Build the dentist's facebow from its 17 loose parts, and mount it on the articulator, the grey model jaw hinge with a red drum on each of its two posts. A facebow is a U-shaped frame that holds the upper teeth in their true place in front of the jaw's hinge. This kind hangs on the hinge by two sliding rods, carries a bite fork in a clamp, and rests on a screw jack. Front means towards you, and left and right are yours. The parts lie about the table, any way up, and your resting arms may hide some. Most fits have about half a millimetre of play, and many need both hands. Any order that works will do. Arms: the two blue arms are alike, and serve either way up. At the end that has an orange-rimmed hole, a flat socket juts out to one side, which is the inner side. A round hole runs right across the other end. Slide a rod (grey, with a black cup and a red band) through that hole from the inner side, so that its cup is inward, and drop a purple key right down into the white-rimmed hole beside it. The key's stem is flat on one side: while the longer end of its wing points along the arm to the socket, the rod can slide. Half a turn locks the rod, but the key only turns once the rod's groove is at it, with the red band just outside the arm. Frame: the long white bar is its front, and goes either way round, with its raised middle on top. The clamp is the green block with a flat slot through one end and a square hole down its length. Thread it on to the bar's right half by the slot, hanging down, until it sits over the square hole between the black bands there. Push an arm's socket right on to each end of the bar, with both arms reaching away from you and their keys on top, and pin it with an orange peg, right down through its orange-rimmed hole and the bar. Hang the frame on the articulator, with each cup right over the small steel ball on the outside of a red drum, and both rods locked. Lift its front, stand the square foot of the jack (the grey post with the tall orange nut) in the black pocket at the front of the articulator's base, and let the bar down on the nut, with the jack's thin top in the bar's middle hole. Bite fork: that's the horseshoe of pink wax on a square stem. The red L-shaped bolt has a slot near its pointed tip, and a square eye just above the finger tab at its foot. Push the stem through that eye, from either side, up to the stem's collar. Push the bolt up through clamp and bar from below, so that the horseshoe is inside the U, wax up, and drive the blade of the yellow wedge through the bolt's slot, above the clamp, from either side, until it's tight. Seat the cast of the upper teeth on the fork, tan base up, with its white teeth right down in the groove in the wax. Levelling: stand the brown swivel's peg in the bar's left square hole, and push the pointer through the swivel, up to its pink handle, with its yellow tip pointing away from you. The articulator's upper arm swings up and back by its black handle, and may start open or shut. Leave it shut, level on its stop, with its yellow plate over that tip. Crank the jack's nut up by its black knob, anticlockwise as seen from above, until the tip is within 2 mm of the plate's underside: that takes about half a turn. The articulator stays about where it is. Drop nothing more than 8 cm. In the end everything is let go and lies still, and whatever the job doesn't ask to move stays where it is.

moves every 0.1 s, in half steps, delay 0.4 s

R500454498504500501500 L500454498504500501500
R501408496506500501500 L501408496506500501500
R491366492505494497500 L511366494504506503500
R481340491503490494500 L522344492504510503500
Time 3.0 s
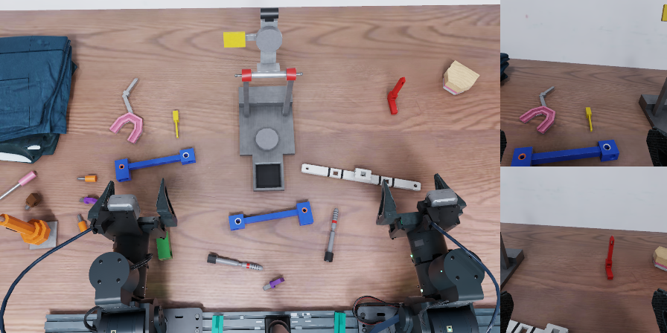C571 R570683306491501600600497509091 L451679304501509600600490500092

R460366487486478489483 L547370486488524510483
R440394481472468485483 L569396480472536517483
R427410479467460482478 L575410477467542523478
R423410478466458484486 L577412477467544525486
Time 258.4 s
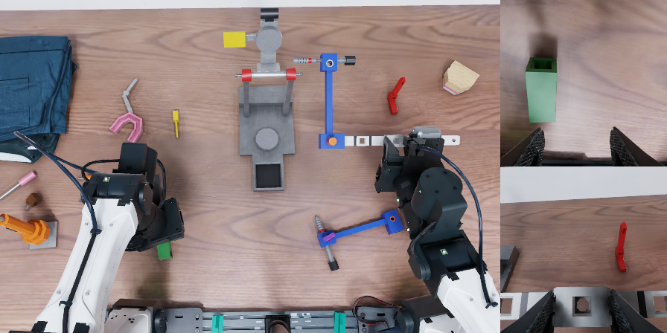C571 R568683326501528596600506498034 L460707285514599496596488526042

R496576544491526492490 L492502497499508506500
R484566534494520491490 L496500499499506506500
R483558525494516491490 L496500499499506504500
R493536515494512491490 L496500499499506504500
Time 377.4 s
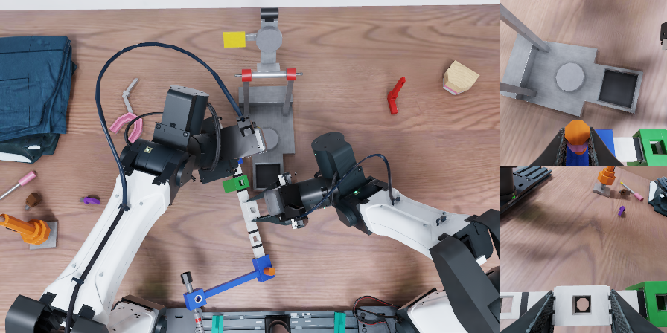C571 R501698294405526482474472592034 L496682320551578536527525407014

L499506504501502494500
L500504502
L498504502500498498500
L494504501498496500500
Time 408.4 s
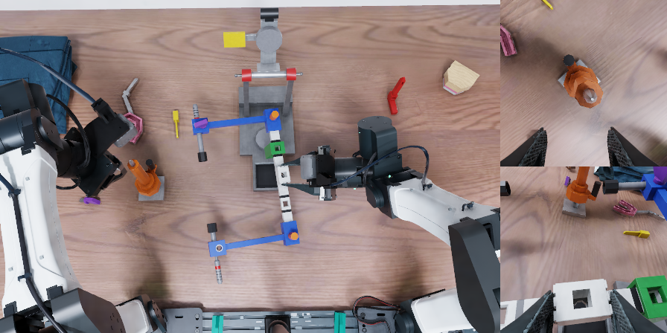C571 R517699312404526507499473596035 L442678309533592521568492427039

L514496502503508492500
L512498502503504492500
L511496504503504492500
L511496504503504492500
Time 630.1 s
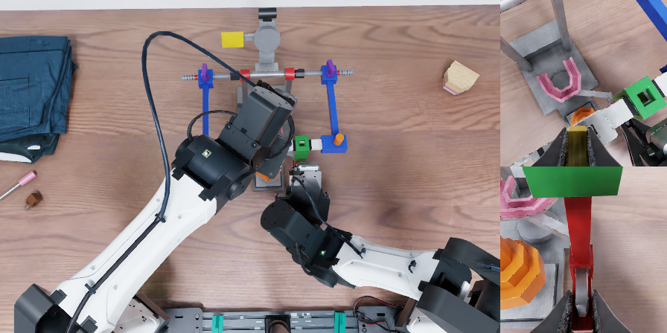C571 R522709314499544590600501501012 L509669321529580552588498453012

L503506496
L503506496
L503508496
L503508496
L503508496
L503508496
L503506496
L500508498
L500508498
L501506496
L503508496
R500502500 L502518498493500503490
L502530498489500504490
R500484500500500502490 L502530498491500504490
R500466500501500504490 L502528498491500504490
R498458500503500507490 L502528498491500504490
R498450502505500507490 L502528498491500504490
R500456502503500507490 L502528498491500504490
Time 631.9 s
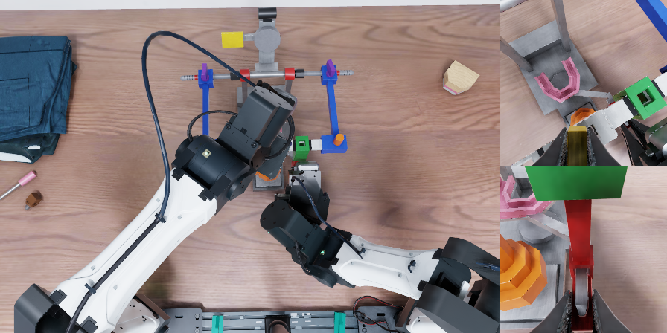C571 R522709314498545589600501501012 L509669321530580552588498453012

R500458502 L502530498491500504490
R500458500 L502528498491500504490
R498456500 L500528498491500504490
R498456502503500505490 L500528498491500504490
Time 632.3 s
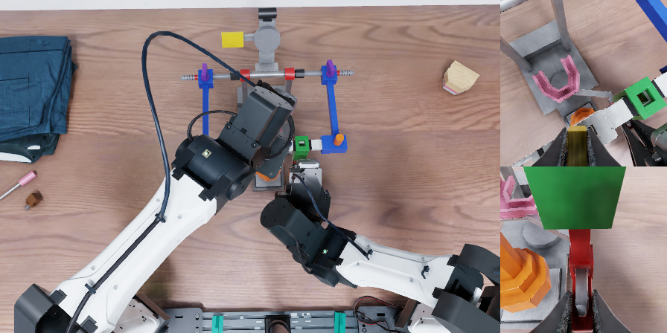C571 R522705314498545589600501501012 L509669321530580552588498453012

R500454502503500505490 L500528498491500504490
R503450507505502507490 L502528498491500503490
R508444512506504509490 L502528498491502503490
R506436511508506510490 L502528498491502503490
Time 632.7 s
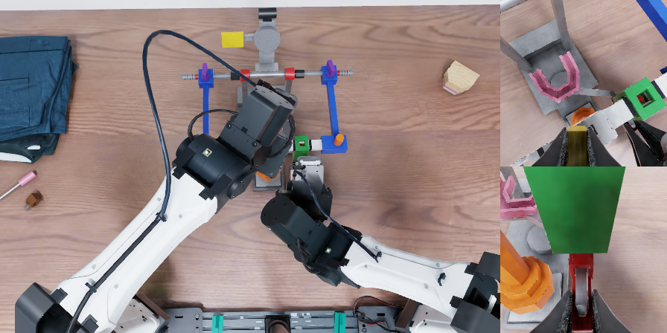C571 R522702313498546589600501502012 L509669321529580552588498453012

R504430513510506510490 L500528498491500504490
R502432513514506511490 L500530498491500504490
R501436514514506513490 L499532496491500504490
R508460510513506506490 L499534496491500504490
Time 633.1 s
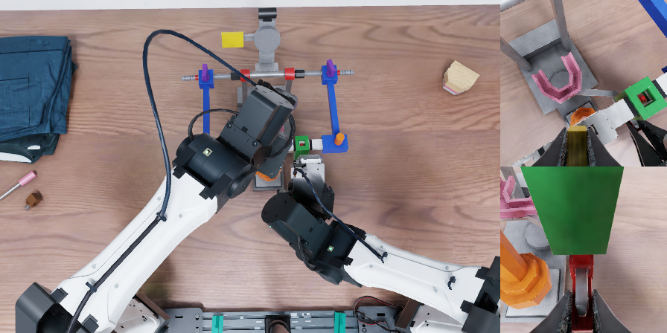C571 R523701313498549587600499503012 L510669321530580552588498453012

R513480506510506502490 L499534496491500504490
R513480504510506502490 L499536496491500504490
R513480504510506502490 L499534496491500504490
R501468506511504504490 L499522496495500503490
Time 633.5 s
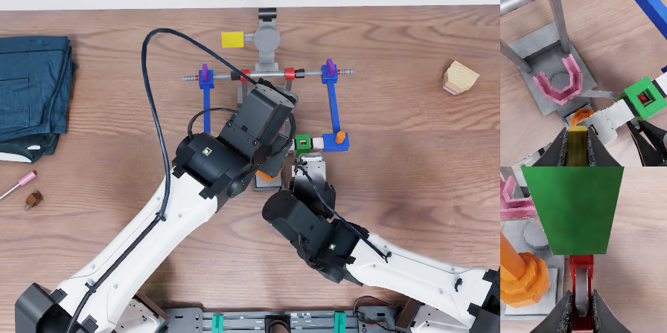C571 R523700313498550587600499503012 L510668322530580552588498453012

R491458506511502506490 L499510496498500500490
R491458506511502506490 L499510496
R492458509513504506490 L499510496
R494458509513504506490 L499510496
R494458509513504506490 L499510496
R494458509511504506490 L499510496
R494458509511504506490 L499510496
R494458509513504506490 L499510496
R494458509513504506490 L499510496
R494458509511504506490 L499510496
R494458509511504506490 L499510496
R494458509513504506490 L499510496
R494458509513504506490 L499510496
R494458509513504506490 L499510496
R500500500500500500490 L500500500500500500490
hold
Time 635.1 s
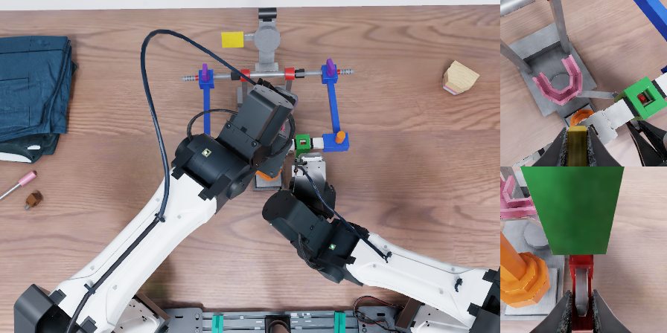C571 R523700313498550587600499503012 L510668322530580552588498453012

hold
hold
hold
R500498500
R500500500
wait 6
L500500500
hold
hold
hold
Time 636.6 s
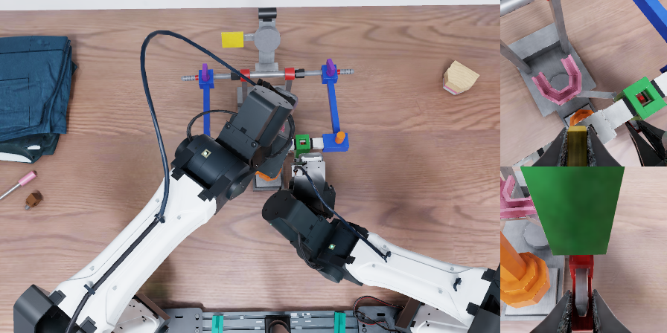C571 R523700313498550587600499503012 L510668321531580552588497453012

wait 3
R508514499506504499490 L495532493491500506490
R514528501512506500490 L488562488484500511490
R509500504514508502490 L490558488484500511490
R508468503510508502490 L492554490486500510490
R508462503506506499490 L494552491486500510490
R506454503506506501490 L494552491486500510490
R503448505508506503490 L494552491486500510490
R503452505507506505490 L494552491486500510490
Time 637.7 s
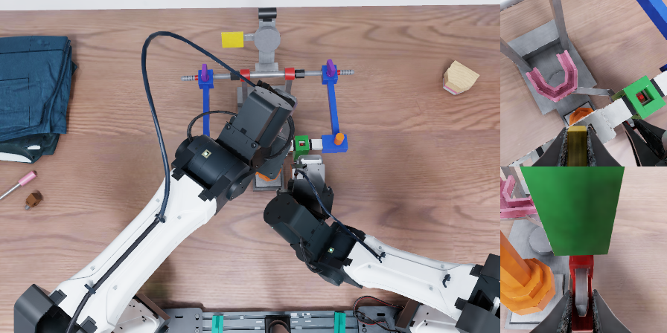C571 R522701314497545589600502503012 L509669321530580552588497453012

R503452505507506505490 L494552491486500510490
R504450503507506505490 L493552493486500510490
R504456503507506505490 L494552491486500510490
R503464505507506505490 L493552493488500510490
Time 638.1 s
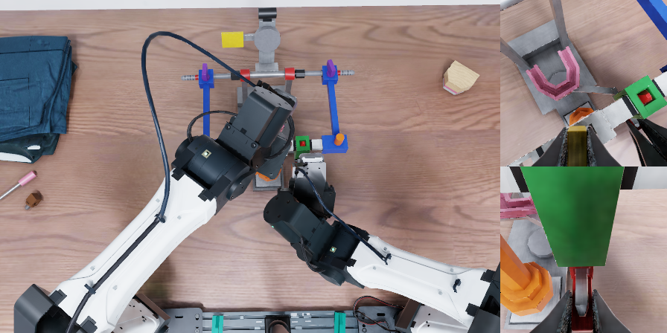C571 R523698314498545589600500502012 L509669321530580552588497453012

R510490500502506500490 L493552493486500510490
R515512495499506496490 L492552490486500510490
R515512497501506496490 L494552491486500510490
R515510497501506496490 L493552493488500510490
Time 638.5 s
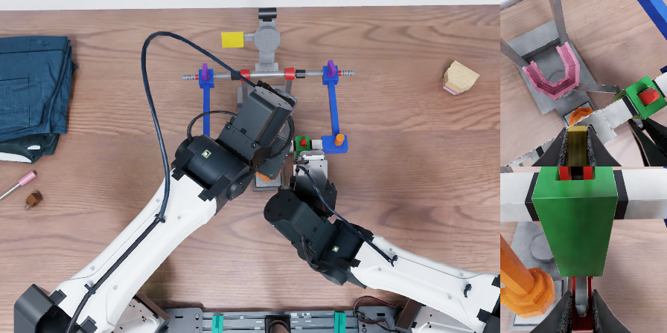C571 R523696314498545589600501502012 L510669321530580552588497453012

R506502499500504498490 L496524497495500505490
R498494502500502502490 L502498502500500500490
R498494502
R498494500
R498494502
R498494502
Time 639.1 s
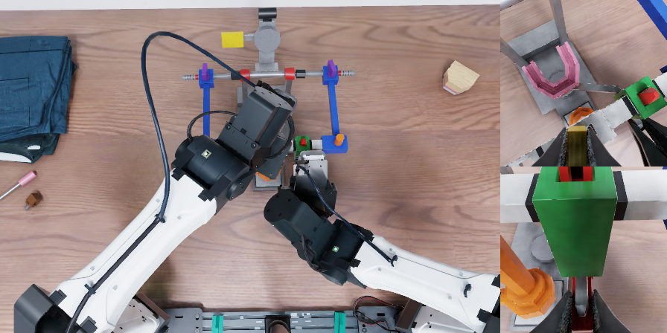C571 R523696314498545589600501502012 L510669321530580552588497453012

R498494502
R498494502
R498494500
R498496500
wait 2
L498498498
L497498495498500502490
L498500498495500503490
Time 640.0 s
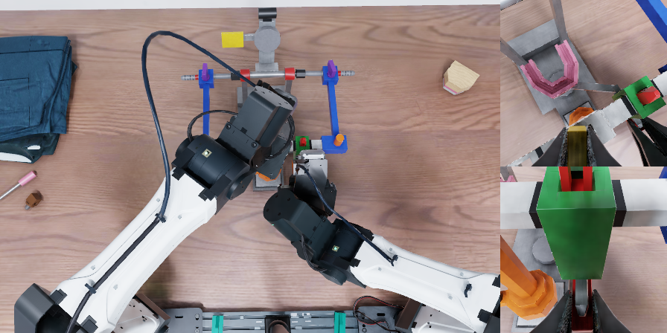C571 R522695314498545589600501502012 L510669321530580551588497453012

L502500502495500505490
L501492504
L501484504
L502484502
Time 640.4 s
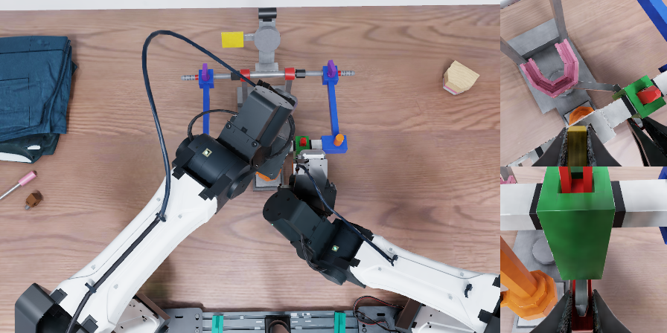C571 R522695314498545589600502502012 L509669321529581550588497453012

L502484502
L500472502507500495490
L500458502512500492490
L500458502512500492490
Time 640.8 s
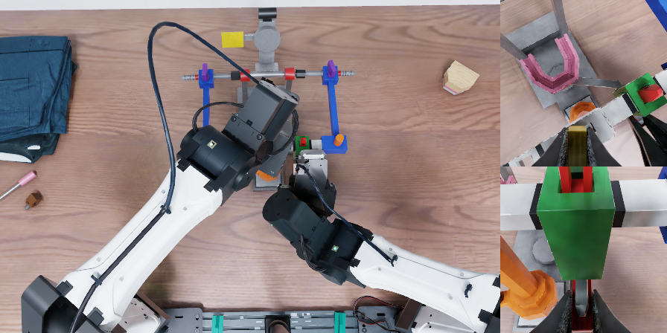C571 R522695314498545589600502501012 L509669321527584547588498453012

L500460502512500492490
L500460502512500492490
L500460502512500492490
L500460502512500492490
L500460502512500492490
L498460502511500494490
L497466504509500494490
L499476506507498497490
L501484506505498497490
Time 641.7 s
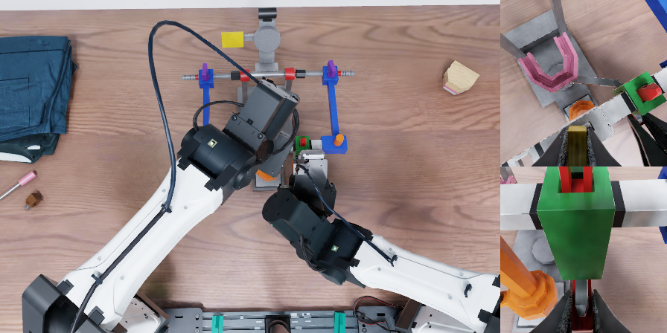C571 R522695314498545589600502501012 L510669321528584547588497453012

L501484506507498497490
L499486506
L499486506
L499488506
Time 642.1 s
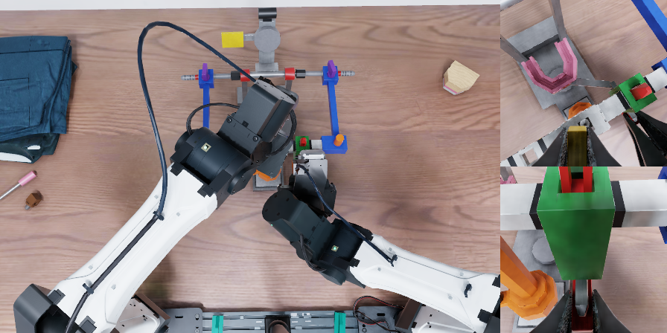C571 R522695314498545589600502501012 L509666320530582549588497453012

L499488506
L499488506
L499488504
L499488504
L499488506
L499488504
L499488504
L499488504
L511502520499490504490
L524516537493480507490
L527520552490472508490
L525530551490470510490
L525522543492470509490
L525510539497470508490
L527510531497468508490
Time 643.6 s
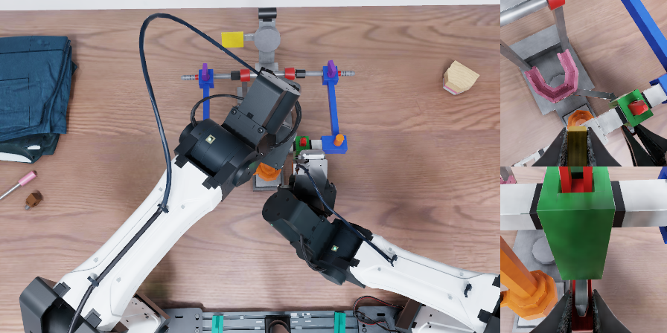C571 R522695314498545589600502501012 L512665325526583549591496459012

L526516527497468508490
L524518525497470508490
L522516524497470508490
L520516524497472508490
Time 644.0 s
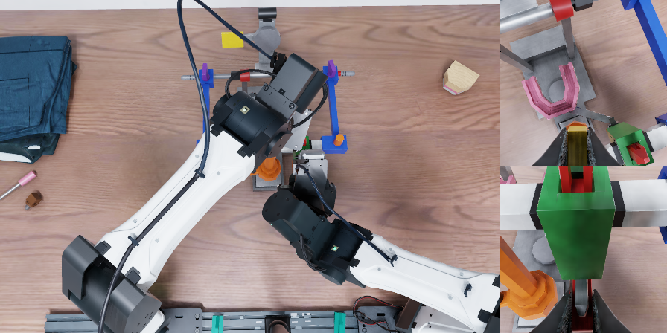C571 R522695314498545589600502501012 L516666331518586548596497471012

L520516522497474508490
L521518520499476508490
L521518520499476508490
L519520518499478508490
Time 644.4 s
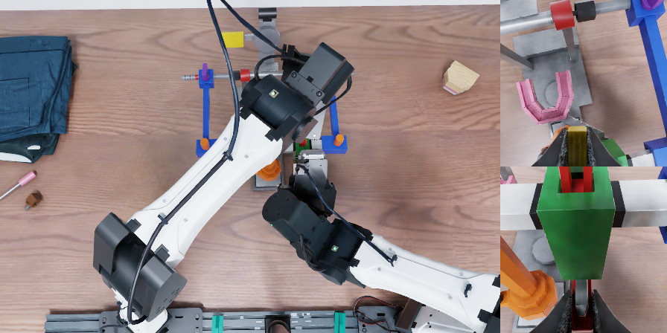C571 R522695314498545589600502501012 L520667334510587547599497484012

L517522517499480508490
L508526526498480510490
L498530534498480510490
L494552533498488512490
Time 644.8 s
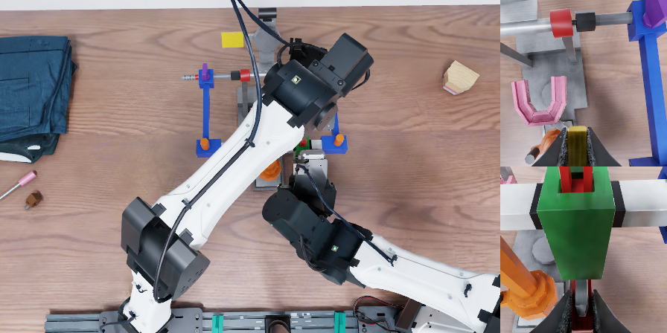C571 R522695314498545589600502501012 L523667336504589546600498495012

L491572529496494513490
L487552518500496510490
L477534506503496509490
L477518502503498509490
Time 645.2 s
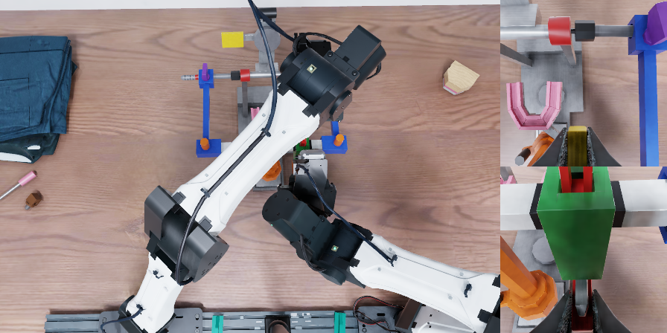C571 R522695314498545589600502501012 L525668339500589545600499502012

L478498500505498507490
L487474506508498499490
L495466507509500496490
L495474507509500497490
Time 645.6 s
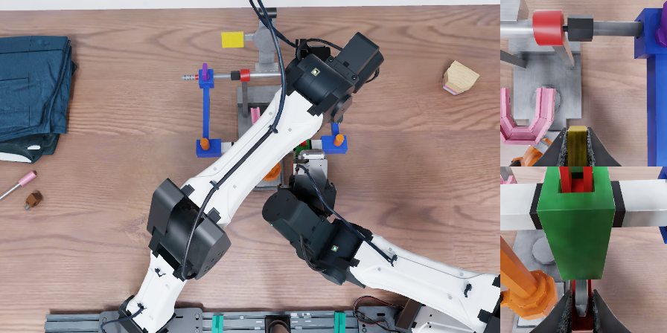C571 R522695314498545589600502501012 L526676340499590544600500503012

L495478507507500497490
L493480507506500499490
L493480505
L493482507
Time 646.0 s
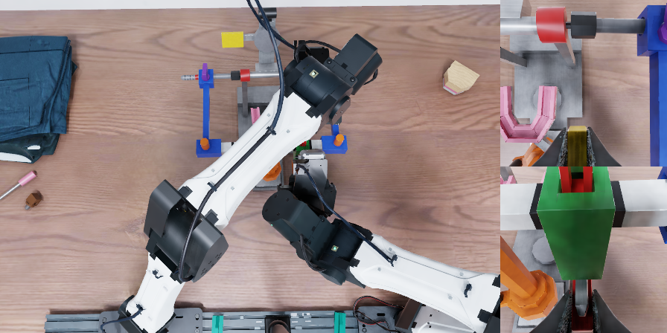C571 R522695314498545589600502501012 L526674340500589545600498503012

L493482507
L493482507
L493482507
L493482507
L493482505
L493482505
L493482505
L495484505
L495484505
L495486505
L495488505
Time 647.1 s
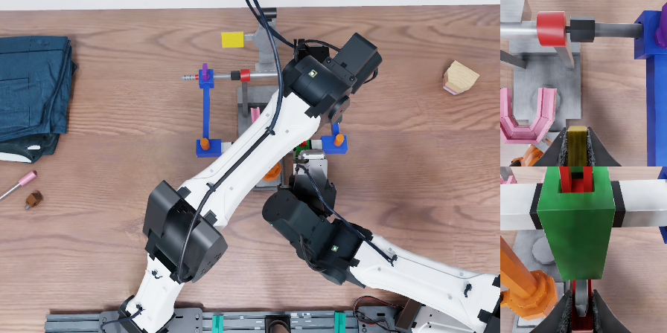C571 R522695314498545589600502501012 L526673340501589546600498503012

L495488505
L495488505
L495488505
L495488505
L495488505
L495490505
L495492503
L497494504
L498498502
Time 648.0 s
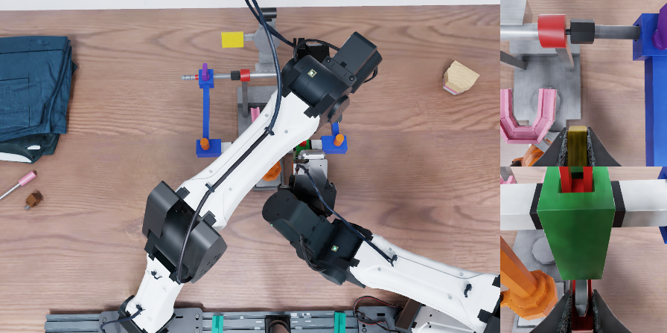C571 R522695314498545589600502501012 L525672341501589546600497503012

hold
hold
hold
hold
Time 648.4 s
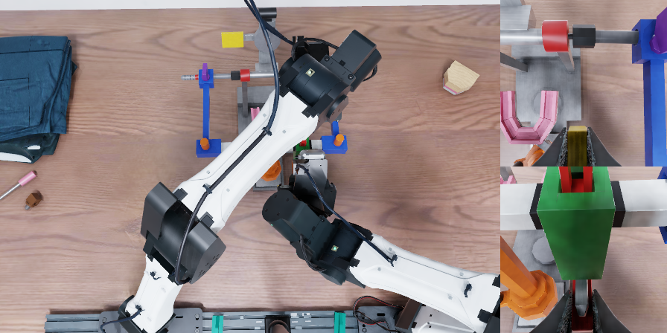C571 R522695314498545589600502501012 L525671341501588547600497503012

L500514490499498506490
L500528480496498509490
L500528478497498508490
L500528480497498506490
L506520479
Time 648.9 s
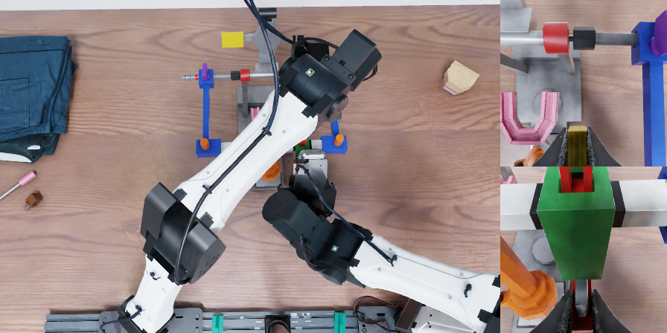C571 R522695314498545589600502501012 L525671341501588548600497503012

L508516479
L509514481
L509516483
L509518483
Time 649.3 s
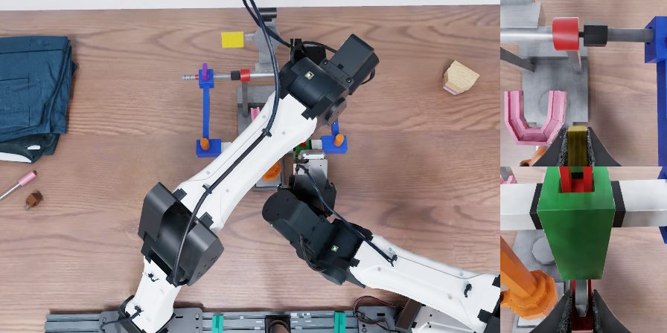C571 R522695314498545589600502501012 L523673340498588548600500504012

L509518483
L508508491496500499490
L506496501499502496490
L503494505
L503494505
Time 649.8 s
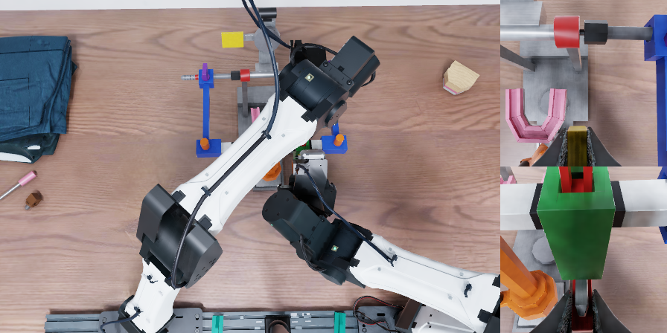C571 R522695314498545589600502501012 L524672340498588548600500504012

L504494503
L504494503
L506494503
L506494503
L506494503
L506494503
L506494503
L506494503
L504496501
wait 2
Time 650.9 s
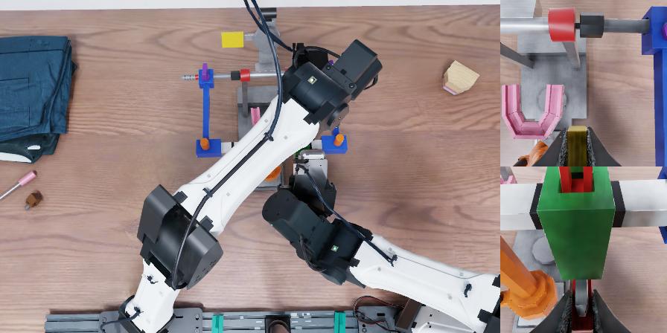C571 R522695314498545589600502501012 L524672339499588548600500504012

hold
hold
L504512489495502503490
L508526477493504505490
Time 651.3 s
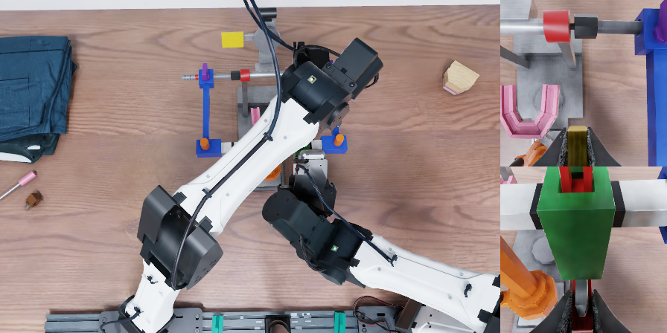C571 R522695314498545589600502501012 L525672339500588548600498503012

L507524475493502503490
L502524476493498503490
L504518476
L504514476
L498512479499496504490
L496510479501496506490
L496512477499498506490
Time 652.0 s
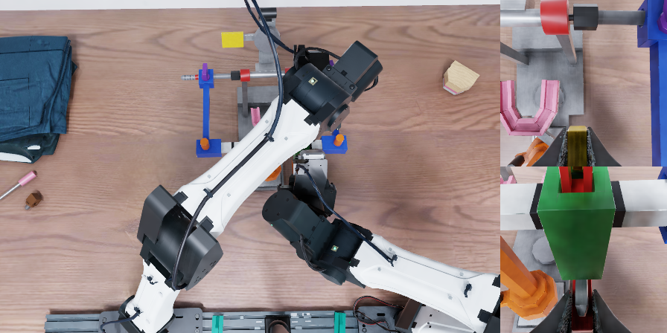C571 R522695314498545589600502501012 L525673338500589546600499502012

L498512475
L499512471
L499514469
L501514472
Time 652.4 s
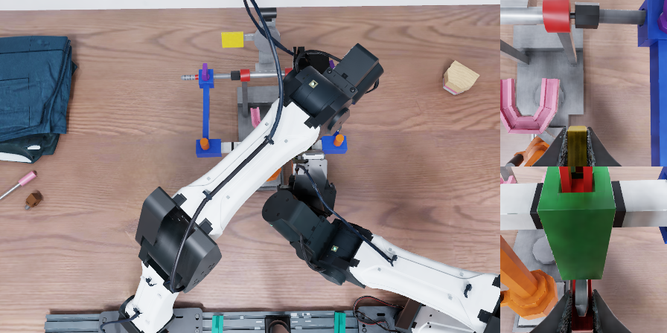C571 R522695314498545589600502502012 L525673337499588548600499504012

L500514480
L499516482
L499516484
L500506490498498502490
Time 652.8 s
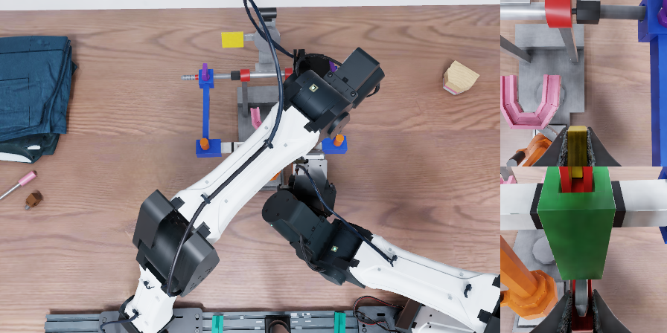C571 R522695314498545589600502501012 L525673336499588548600499503012

L499496496498498498490
L499496496
L501496496
L501496494
L501498494
L501498494
L501498494
L501498494
L501498494
L501498494
L501498496
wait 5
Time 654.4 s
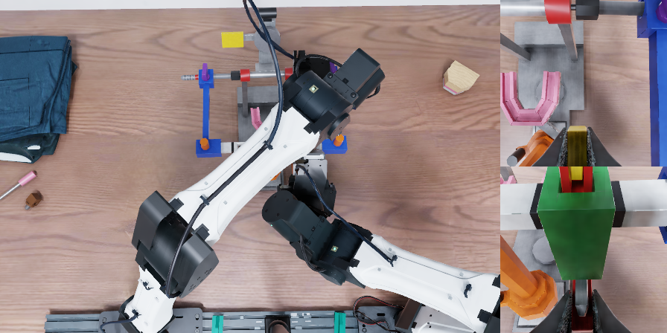C571 R522695314498545589600502501012 L525673335499588548600499503012

hold
R500500500500500500505 L504510487498504502505
L509524473493506505500
L507524471493504503500
L506522469494502501500
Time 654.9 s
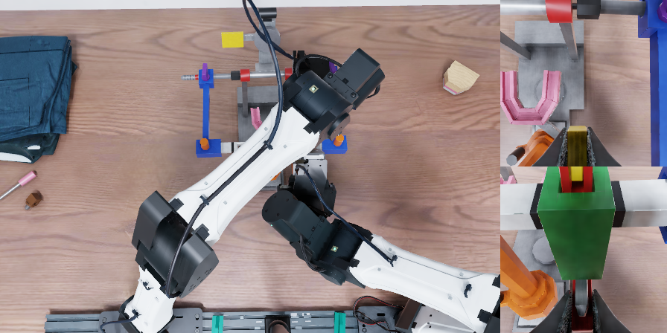C571 R522695314498545589600502501012 L525672335499588547600499504012

R511508498505502497500 L505522472
R519516493509504494500 L506520477
R521518494516504493500 L506520481
R524516492518506491500 L506520481
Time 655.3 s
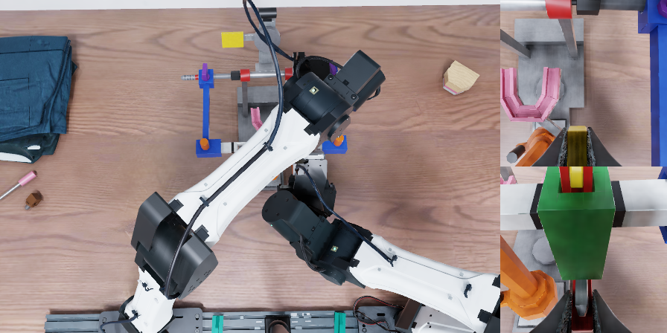C571 R522695314498545589600502501012 L525673334500588547600499504012

R522514490518506489500 L503520482
R522512490520506489500 L503518484
R523512488518506489500 L499518486499500506500
R523510488517506487500 L496516489501500508500
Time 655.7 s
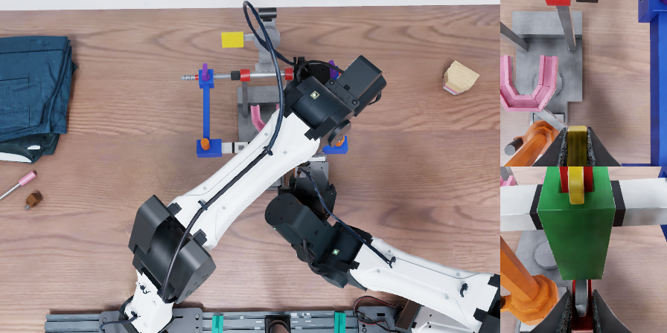C571 R522695315497539592600504502012 L525673332500589546600498504012

R523510488510506488500 L496516487501500508500
R521512487506506489500 L498516487501502508500
R521512487504506491500 L498516487501502508500
R521512487503506492500 L498516487501502508500
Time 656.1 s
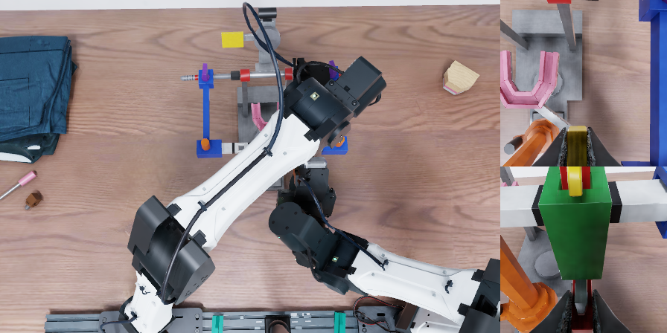C571 R522695315497530595600504502012 L525673332500589546600497505012

R510504490503502494500 L499508496499502504500
R499498494503500496500 L500498502500504500500
R499498494
R499498494
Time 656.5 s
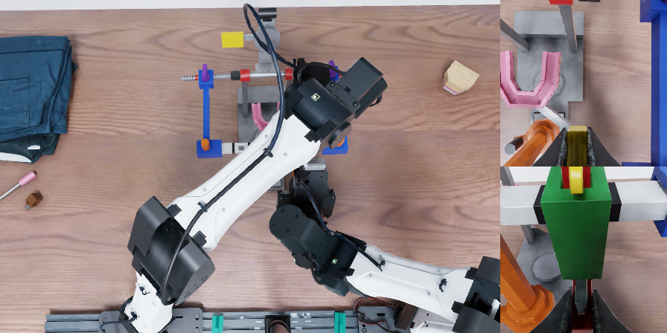C571 R522695315498528596600503502012 L525673332499588547600498505012

R499498494
R499498494
R499498494
R499498494
R501500496
R501500496
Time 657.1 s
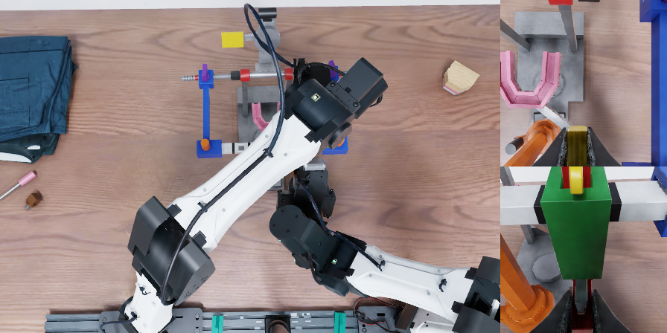C571 R523695315498528596600502502012 L525673332499588547600498504012

hold
hold
hold
hold
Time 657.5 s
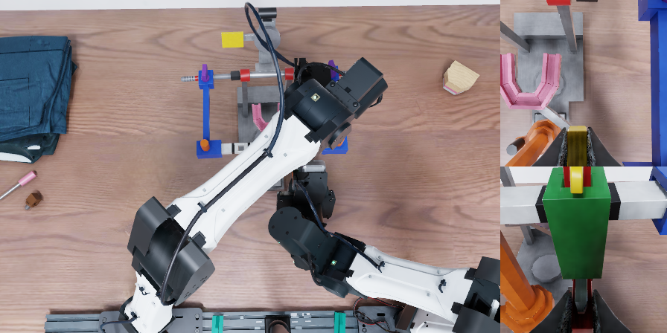C571 R523695315499527596600501501012 L525673332500588547600499503012

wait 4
R511508496504502499490 L494512497497500504490
R521514494509504496490 L489524492495500505490
R522516492514504492490 L489524492495500507490
R519514493518506491490 L489522494495498507490
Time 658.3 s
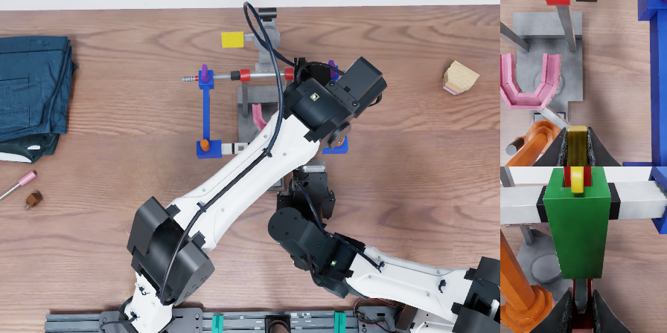C571 R523695315499527596600501501012 L525672332500588547600498503012

R521512494518508489490 L491520496496498509490
R521512496516508489490 L491520496496498509490
R521510496510506490490 L494518491500502510490
R521508496506506489490 L499518484504504511490
